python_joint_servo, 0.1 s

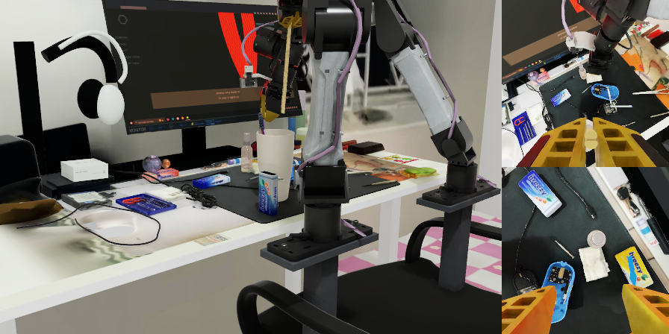R joints 17 123 115 -67 -15 -38, 445 -41 151, 19 32 -93, 84 -54 -2, 59. L joints -37 72 100 -71 -10 -3, 256 61 380, 68 -30 -67, -47 -88 -8, 6. Camera -611 876 366, 75 -61 -24, -63 -77 0
right.servo_j([0.293, 2.140, 2.015, -1.164, -0.257, -0.668])
right.gripper.move(0.059)
left.servo_j([-0.649, 1.262, 1.747, -1.239, -0.175, -0.051])
left.gripper.move(0.006)

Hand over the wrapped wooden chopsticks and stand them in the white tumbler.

right.servo_j([0.298, 2.161, 2.009, -1.099, -0.234, -0.605])
right.gripper.move(0.060)
left.servo_j([-0.659, 1.254, 1.721, -1.251, -0.216, -0.063])
left.gripper.move(0.000)
